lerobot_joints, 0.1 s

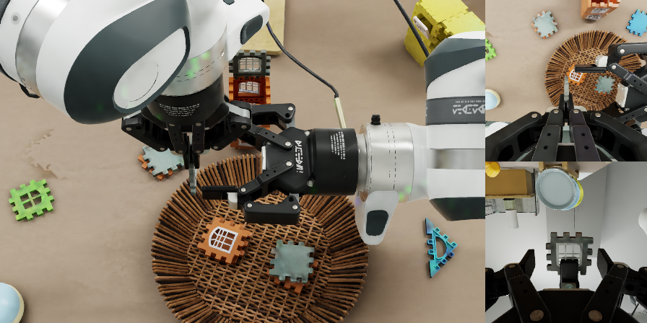R joints -21 7 46 -140 108 108 30, 390 57 183, -4 100 0, -100 -4 0, 72. L joints -17 -11 -23 -123 -5 112 -39, 386 72 204, 0 0 -100, 5 -100 0, 6. Camera -7 2 867, 50 2 -86, 4 -100 0
{"right_j1.pos": -21.4, "right_j2.pos": 7.1, "right_j3.pos": 46.4, "right_j4.pos": -140.4, "right_j5.pos": 108.2, "right_j6.pos": 108.1, "right_j7.pos": 30.4, "right_grip.pos": 82, "left_j1.pos": -16.9, "left_j2.pos": -11.1, "left_j3.pos": -23.4, "left_j4.pos": -122.8, "left_j5.pos": -5.2, "left_j6.pos": 111.9, "left_j7.pos": -38.7, "left_grip.pos": 7}

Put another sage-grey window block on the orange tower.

{"right_j1.pos": -25.0, "right_j2.pos": 3.3, "right_j3.pos": 44.1, "right_j4.pos": -143.6, "right_j5.pos": 104.7, "right_j6.pos": 102.5, "right_j7.pos": 31.6, "right_grip.pos": 82, "left_j1.pos": -16.9, "left_j2.pos": -10.9, "left_j3.pos": -23.4, "left_j4.pos": -122.3, "left_j5.pos": -5.2, "left_j6.pos": 111.7, "left_j7.pos": -38.8, "left_grip.pos": 0}
